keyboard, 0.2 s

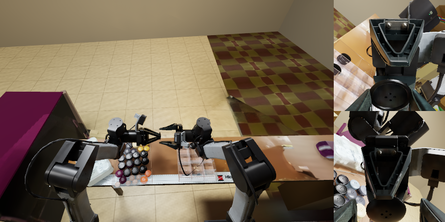R -13 627 392, -100 1 -1, -1 -70 71, 59. L -34 634 395, 100 1 1, 1 -72 -69, 35. Camera 815, 1 76 65, 100 -1 0

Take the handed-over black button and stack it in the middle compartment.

L> x4
